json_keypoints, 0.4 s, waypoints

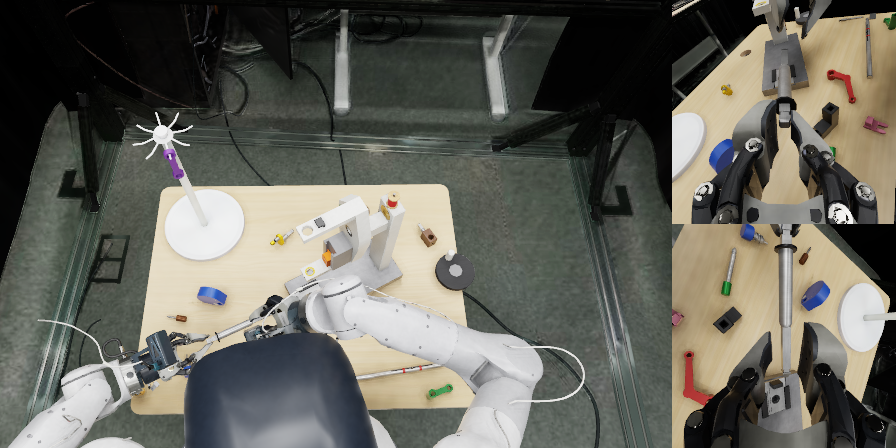R 318 86 190, 8 73 -67, 81 35 47, 23. L 285 195 166, 46 -88 -14, -88 -42 -23, 10. Camera 17 -44 1255, 44 -3 -90, -1 -100 2
{"right": {"points": [308.7, -1.8, 271.3, 300.4, 78.8, 180.3, 335.3, 93.9, 200.6]}, "left": {"points": [230.2, 300.8, 182.3, 272.0, 189.2, 162.2, 298.2, 201.8, 169.0]}}

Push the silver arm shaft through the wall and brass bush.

{"right": {"points": [296.2, -104.4, 258.1, 309.6, 0.9, 198.1, 347.1, -0.4, 219.9]}, "left": {"points": [230.3, 301.0, 182.3, 276.4, 191.4, 163.2, 293.9, 199.8, 167.7]}}
